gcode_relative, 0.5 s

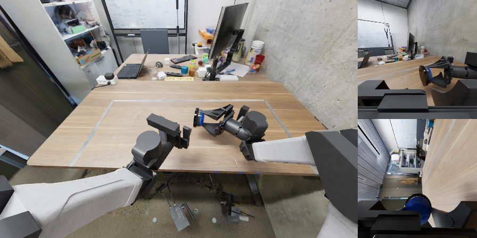R 470 -67 138, 71 70 -5, -2 -5 -100, 70. L 409 24 148, 88 -48 -1, -48 -88 2, 64. Camera 98 28 532, 69 2 -73, 2 -100 -1

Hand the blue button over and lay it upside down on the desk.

T1 G91 G1 X4.5 Y10.2 Z-0.1 A0.5 B-0.1 C0.0 S58.2
T2 G91 G1 X-0.2 Y-0.1 Z0.3 A0.2 B0.2 C0.2 S63.5
